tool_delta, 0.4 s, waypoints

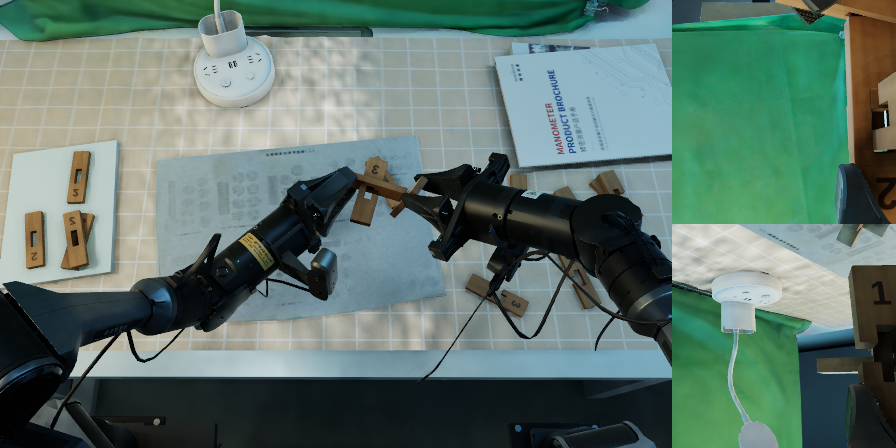R 97 640 305, -71 53 47, -57 -4 -82, 24. L 8 664 329, 74 4 68, -2 100 -4, 24. Camera 855, 0 92 38, 100 0 0

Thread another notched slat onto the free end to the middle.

R495497506478508490476 L499502501498500501476
